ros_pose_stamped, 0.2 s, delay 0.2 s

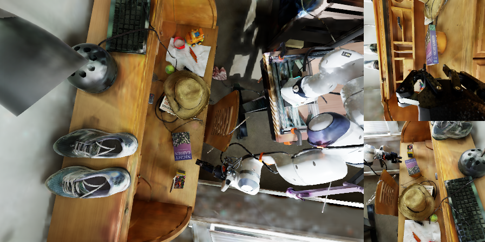R 649 348 77, 85 -49 -17, -15 8 -99, 55. Camera 718 148 944, -1 -6 -100, -99 12 0
pose: {position: {x: 0.6493, y: 0.3480, z: 0.0772}, orientation: {x: -0.385, y: 0.660, z: -0.560, w: 0.320}}
gripper: {position: 0.0548}

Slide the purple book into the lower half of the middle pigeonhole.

pose: {position: {x: 0.6574, y: 0.3414, z: 0.0673}, orientation: {x: -0.384, y: 0.662, z: -0.558, w: 0.321}}
gripper: {position: 0.0549}
